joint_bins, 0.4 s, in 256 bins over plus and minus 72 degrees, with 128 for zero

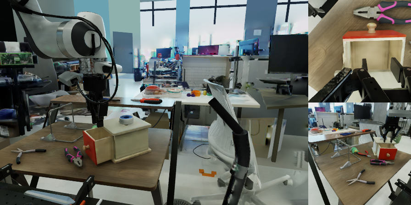R joints -8 17 4 -129 -3 146 38, 542 -36 132, -1 0 -100, 64 77 0, 42. Camera -56 -398 373, 94 25 -25, 26 -97 0

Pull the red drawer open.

127 129 128 127 128 130 128 122
